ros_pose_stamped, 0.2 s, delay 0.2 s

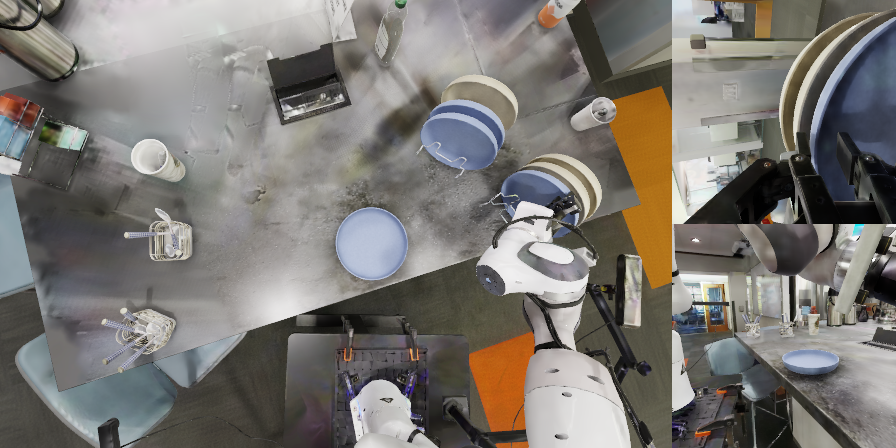R 595 -397 222, 55 -76 -35, -20 29 -94, 28. Camera 450 206 988, 10 -6 -99, 2 -100 6
pose: {position: {x: 0.5949, y: -0.3970, z: 0.2222}, orientation: {x: -0.253, y: 0.782, z: -0.542, w: 0.175}}
gripper: {position: 0.0281}

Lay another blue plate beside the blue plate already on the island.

pose: {position: {x: 0.6058, y: -0.4039, z: 0.2211}, orientation: {x: -0.253, y: 0.781, z: -0.542, w: 0.179}}
gripper: {position: 0.0277}
